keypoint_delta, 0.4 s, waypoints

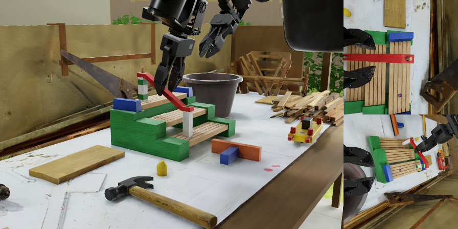R 115 112 1352, -51 75 -43, -65 0 76, 23. L -19 193 1079, -25 95 18, 58 0 81, 40. Camera 351, 0 23 97, 100 0 0

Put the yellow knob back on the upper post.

R500500500503500497497500504 L507462466507496514488495517
